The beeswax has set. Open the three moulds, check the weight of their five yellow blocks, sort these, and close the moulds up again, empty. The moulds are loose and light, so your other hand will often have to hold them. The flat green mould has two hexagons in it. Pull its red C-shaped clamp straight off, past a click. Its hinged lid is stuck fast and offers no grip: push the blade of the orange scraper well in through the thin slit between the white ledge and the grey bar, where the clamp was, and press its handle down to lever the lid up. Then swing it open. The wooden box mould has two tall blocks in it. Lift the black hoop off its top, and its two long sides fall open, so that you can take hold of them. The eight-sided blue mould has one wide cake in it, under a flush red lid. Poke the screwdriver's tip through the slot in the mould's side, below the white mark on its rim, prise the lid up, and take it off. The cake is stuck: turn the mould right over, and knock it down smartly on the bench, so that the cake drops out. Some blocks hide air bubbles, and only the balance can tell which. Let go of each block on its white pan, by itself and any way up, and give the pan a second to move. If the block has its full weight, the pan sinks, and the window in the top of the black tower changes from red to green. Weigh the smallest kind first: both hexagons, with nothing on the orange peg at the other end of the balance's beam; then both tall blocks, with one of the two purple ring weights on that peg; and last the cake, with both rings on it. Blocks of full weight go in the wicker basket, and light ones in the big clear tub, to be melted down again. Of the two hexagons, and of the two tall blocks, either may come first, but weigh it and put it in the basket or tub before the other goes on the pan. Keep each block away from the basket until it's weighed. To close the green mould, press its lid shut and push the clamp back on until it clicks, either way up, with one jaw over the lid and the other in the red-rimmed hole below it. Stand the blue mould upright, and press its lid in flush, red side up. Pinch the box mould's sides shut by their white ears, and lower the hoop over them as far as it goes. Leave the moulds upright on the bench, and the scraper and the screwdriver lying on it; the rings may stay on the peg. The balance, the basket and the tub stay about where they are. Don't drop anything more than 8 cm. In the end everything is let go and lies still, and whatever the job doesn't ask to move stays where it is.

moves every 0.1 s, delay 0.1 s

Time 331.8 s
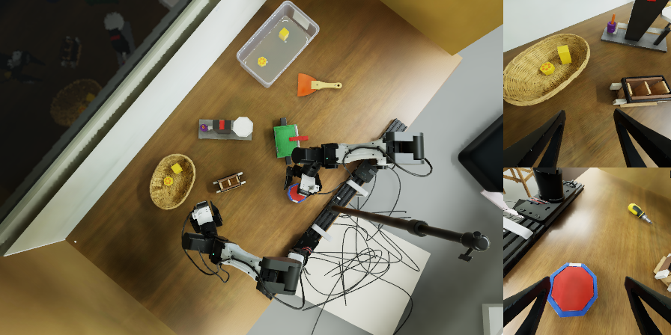C587 R549834239465559427407480530092 L457833224473565571594503533061

R503505498 L498487453497491508500
R502502499 L498486454497491509500
R501502499 L498489455496492509500
L498493456496492509500
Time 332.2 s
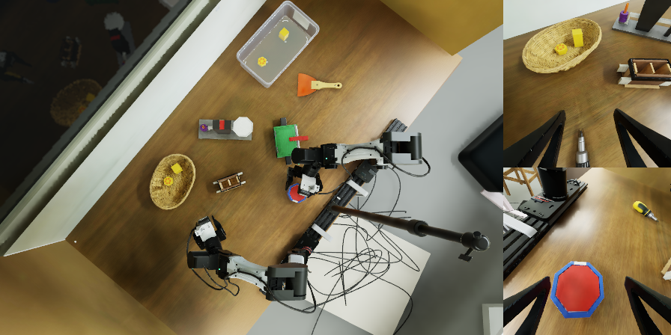C587 R550835239467559426406482528092 L459833209466566567590503543061

L498496459496493509500
L497493471497496508500
L494497484497499509500
L493502492497500508500
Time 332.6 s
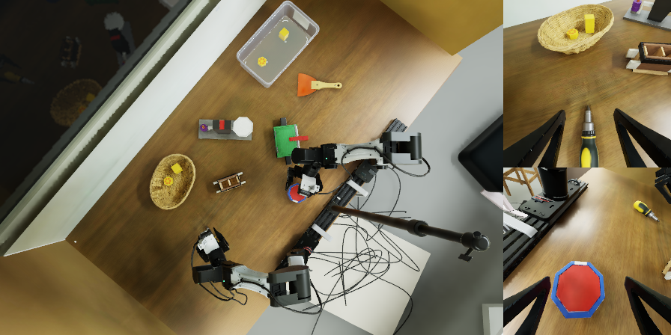C587 R550835239467559426406482528092 L460836199461567563587504549061

L493508494497500507500
L493511494497500505500
L494510494497500504500
L494506493497499504500
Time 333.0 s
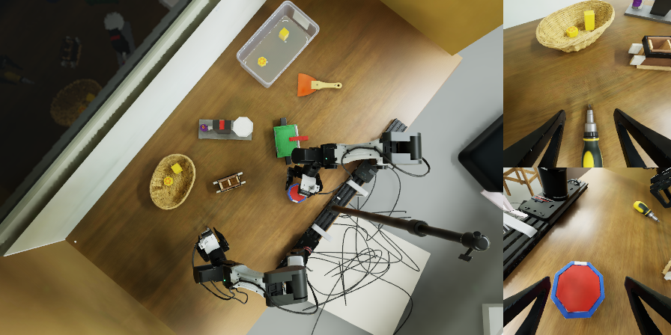C587 R550835239467559426406482528092 L460840199460566564588506548061

L493504493498499505500
L493503493498499505500
L493504493497499504500
L493504493497499504500
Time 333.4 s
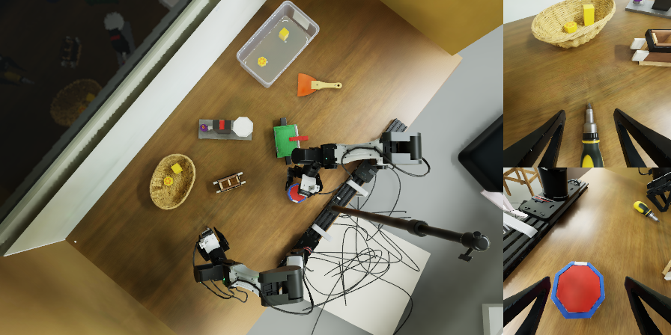C587 R550835239467559426406482528092 L460843199461566564588506548061

L492500493497499505500
L493498493497499505500
L493496493497499505500
L492496493497499506500
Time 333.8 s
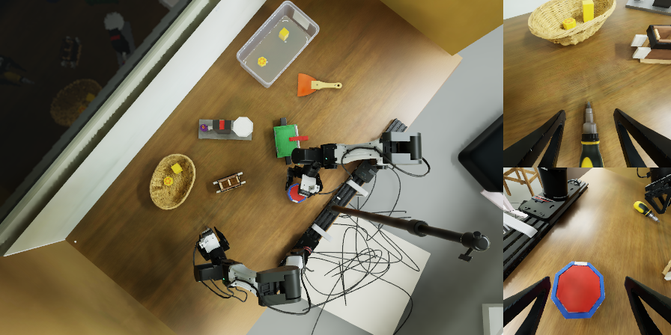C587 R550835239467559426406482528092 L460845199461566564588506547061

L492496493497499505500
L493496493497499505500
L494496494498499504500
L495497496498499503500
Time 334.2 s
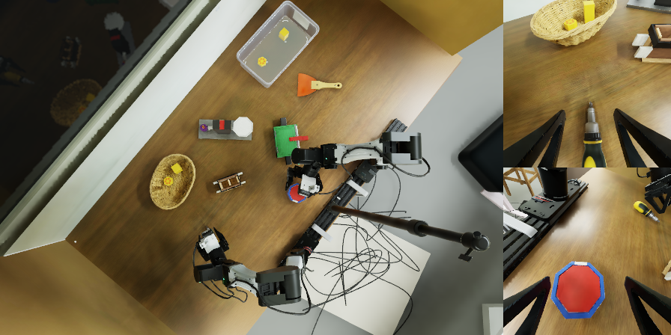C587 R550835239467559426406482528092 L460845198460566564588507547061

L497497497
L498498498
L498497499
L498497499
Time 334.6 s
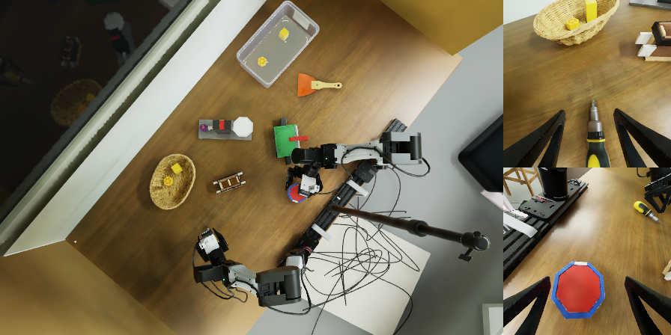C587 R550835239467559426406482528092 L459845197459566563587509548061

L498497499
L498496500
L498496500
L498497500
L499498500
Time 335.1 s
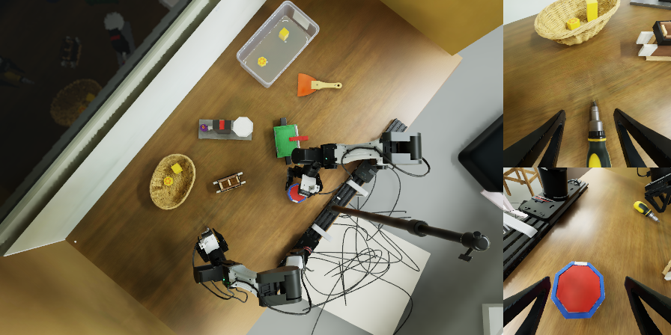C587 R550835239467559426406482528092 L459844197458566562587510548061

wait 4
R502509500500501497500 L501509498500498497500
R504517500500501493500 L503519495501497494500
R505517500500501493500 L504520495501497493500
R506517500500501493500 L509527497501498490500
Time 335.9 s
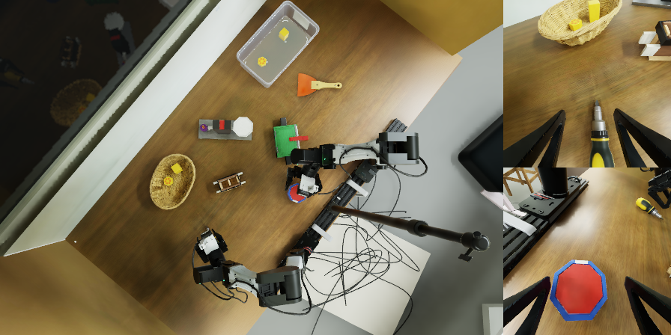C587 R550838239469560426405485528092 L458845196457566562587511549061

R506515500500500493500 L510528500501499490500
R507516500500500493500 L511528501501499489500
R505512500500500494500 L510524501501499491500
R505509501500500495500 L508517501501499493500
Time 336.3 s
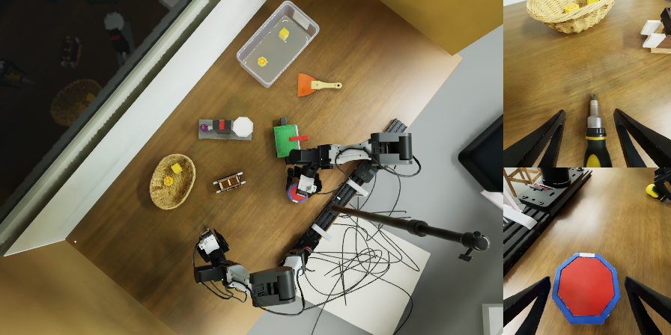C587 R552843239472562426405491528092 L460850196461568562587505549061

R505509500500500496500 L506513501501499494500
R504509500500500496500 L506512501501499495500
R505509500500500495500 L506512501501499495500
R505509500500501495500 L506512501501499495500
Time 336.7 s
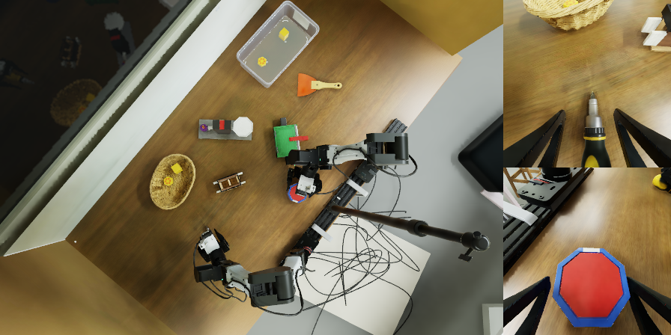C587 R553846239475563427404495528092 L460851196462569562587504549061

R504508500500501496500 L506512501501499495500
R503506501500500497500 L505510501501499496500
R503504501 L504506501500499497500
R502502500 L504504501
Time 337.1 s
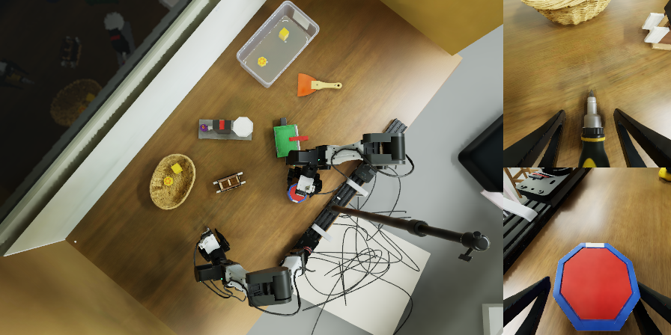C587 R553848239477564427404498528092 L460853196463569562587501550061

L503502500
L502502501
L502501501
L502501501
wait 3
R501500500500500499460 L500500500500500500460
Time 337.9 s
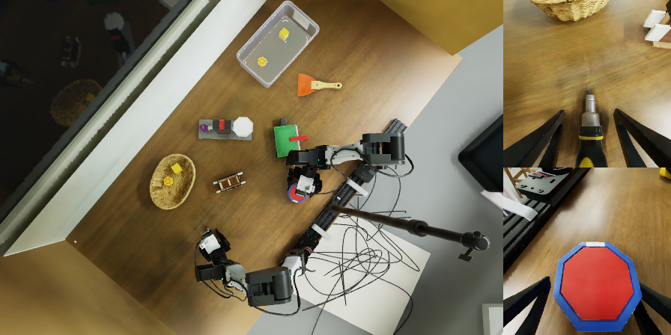C587 R554848239477564427404498528092 L461854195464570561586500551061

R500500500500500499460 L500500500500500500460
R500500500500500500460 L500500500500500500460
R499500501500500500460 L500500500500500500474
R500500501500500500460 L500500500500500500474
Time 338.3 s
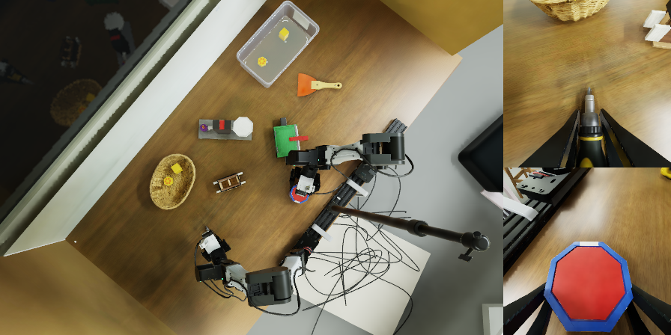C587 R554848239478564427404499528074 L461854195464570561586500551026

L500500500500500500474
R494486500500500503490 L495485500500501503490
R489472500500500505490 L490470501500501505490
R489466500500501506490 L489464501500501506490
R487463500500501509490 L483458500500501510490
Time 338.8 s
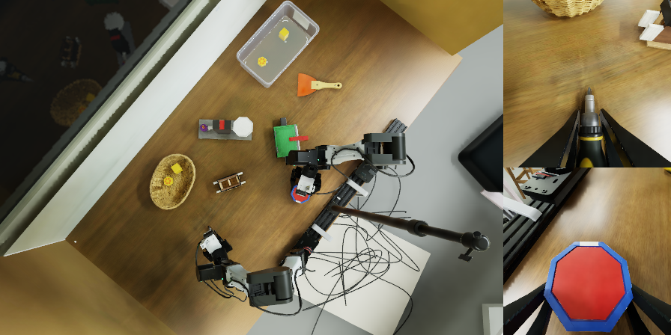C587 R555848239480565427404502528074 L464854196467572562586496551026

R486463505499505509490 L495462507500507510490
R488467511498510507490 L511470513500513508490
R491471514498513506490 L519475518501517508490
R495479516497516504490 L525478522502521509490
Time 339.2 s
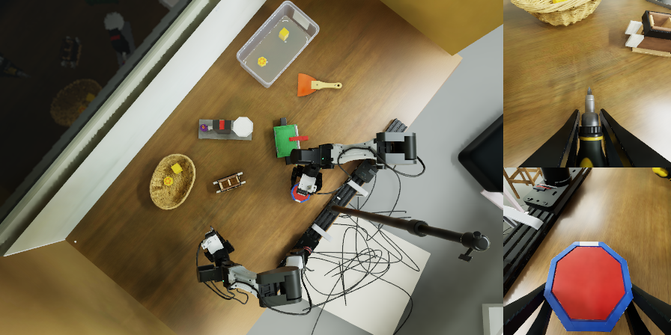C587 R554841240474566429406498533074 L467848197471573562588495547026

R497485515497517503490 L531481523503524509490
R497488512497515502490 L527484520503522510490
R497491513498516502490 L527485519503522511490
R495493514498518503490 L531485519504524510490
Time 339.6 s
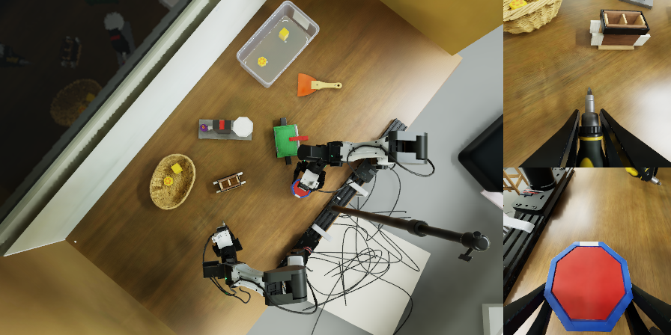C587 R554839244463565433412498547074 L478846202484572567596494529026

R495493513498516502490 L526486517504521510490
R496506510498513500490 L523487516504520511490
R496519508498509500490 L524487515504519510490
R498532507498508498490 L528487516504520509490
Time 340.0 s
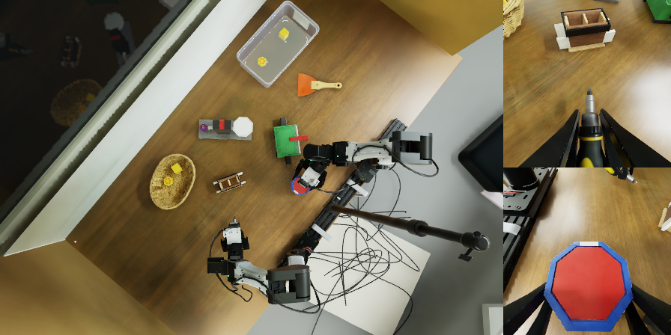C587 R554840246454564438418497557074 L487845205495572569599495512026

R503525502499504496490 L531488517505522509490
R503510497499501498490 L535489518505523509490
R500500496 L527490516505519508490
R500500497 L527490515505520508490
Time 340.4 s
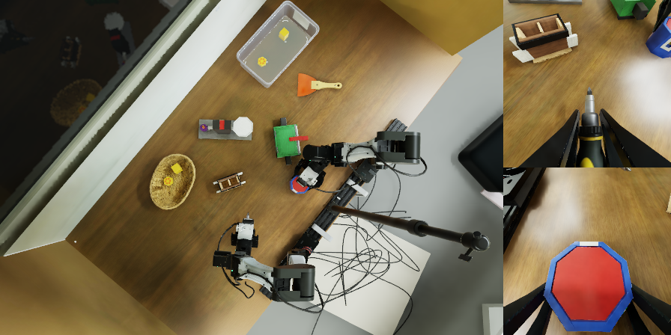C587 R554848247453564439420499561074 L499845210509572569600495492026

R501500497 L531491516505521507490
R501500498 L527492514505518507490
R501500498 L528492514505518507490
R501500498 L532492515505520506490
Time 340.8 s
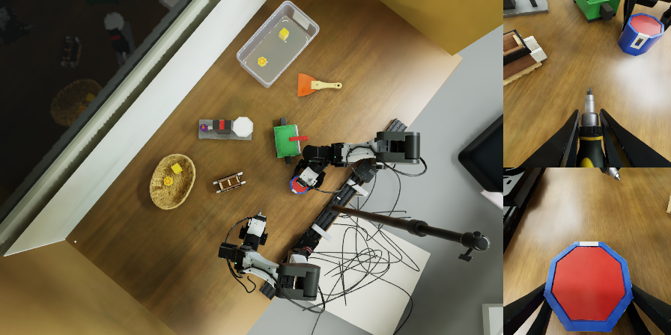C587 R554848247453564440421499561074 L511844214523571567596497471026

R501500498 L528492513504517505490
R504504500500501498490 L528493513504517505490
R507508501501501496490 L528493513504517504490
R509511502502501495490 L529494512504517503490
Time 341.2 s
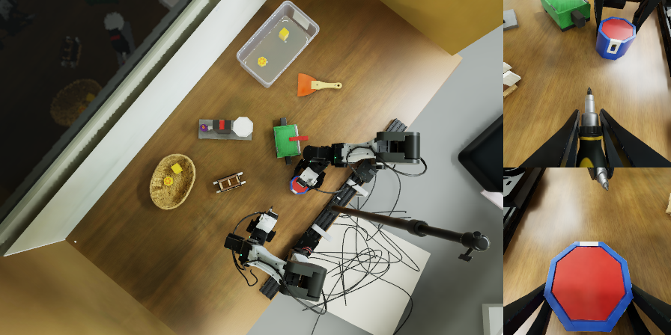C587 R554848247453564440421499561074 L521844218534570562588499453026

R508510502502501495490 L517494508504511503490
R508510502502501495490 L512499508504507503490
R508510502502501495490 L510503508504505502490
R507509502502501496490 L511505509503505501490
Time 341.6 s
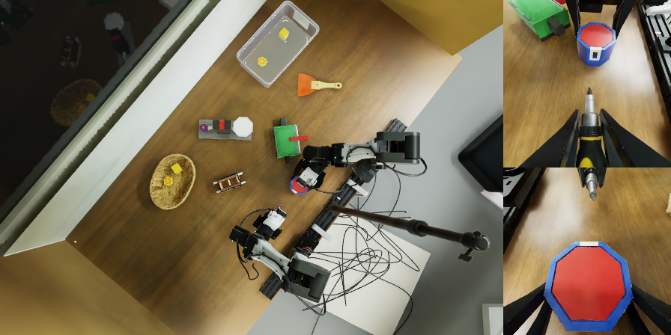C587 R554848247453564440421499561074 L528844220541570558582499443026

R507509502502501496490 L509503508503503500490
R507509502502501496490 L508503508502502499490
R507509502502501496490 L507502507502502498490
R507509502502501496490 L507502507502502498490
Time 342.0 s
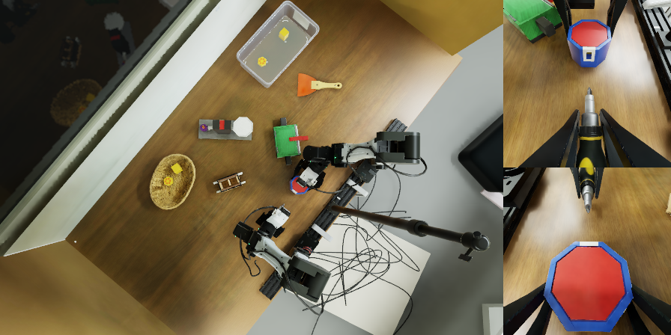C587 R554848247453564440421499561074 L531847221543571556579500439026

R507509502502501496490 L507502507503502498490
R507509502501501496490 L507502507503502499490
R507508501501501496490 L505499506503501499490
R507508501501501496490 L503497506503500499490
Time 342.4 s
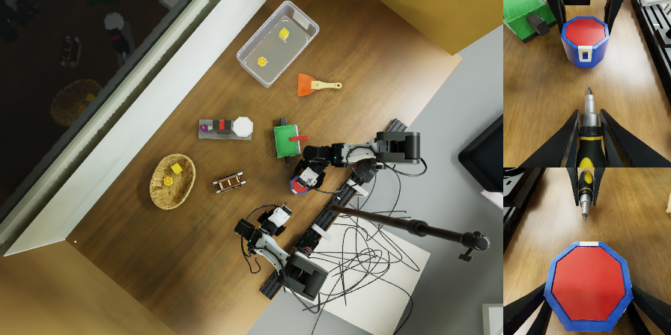C587 R554848247453564440421499561074 L533849222545571555578499437026

R507508501501501496490 L501496505503500499490
R507508501501501496490 L501495505503500499490
R507508501501501496490 L501495505503500499490
R507508501501501496490 L500495506504500500490
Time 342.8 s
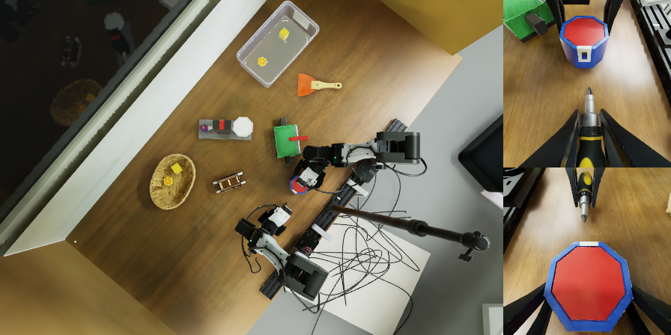C587 R554848247453564440421499561074 L533849222545571554578499437026

R507508501501501496490 L500495505503500500490
R507508501501501496490 L500496504
R507508501501501496490 L499497503
R507508501501501496490 L498498502
